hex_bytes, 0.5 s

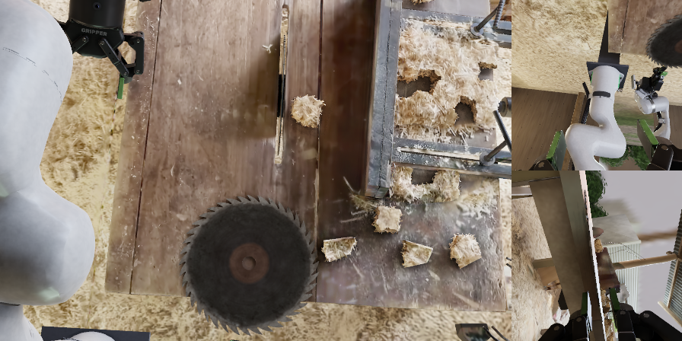R -39 1210 -5, 16 1 99, 0 -100 1, 27. L -254 852 368, -23 71 -67, 96 27 -4, 87. Camera 1215, 0 96 28, 100 0 0

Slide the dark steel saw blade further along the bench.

8017F97FC800800800B3C800800800800800800009
